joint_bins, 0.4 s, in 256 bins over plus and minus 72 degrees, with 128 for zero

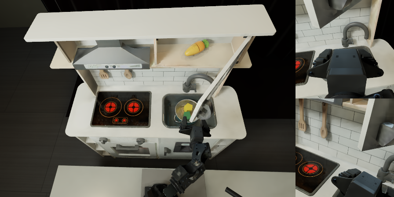R joints -53 -39 37 61 50 -65, 225 -122 241, 94 -12 -33, -15 -99 -8, 50. Camera 0 -1 797, 50 5 -86, -1 -100 -7

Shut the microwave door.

108 163 99 169 167 89 255
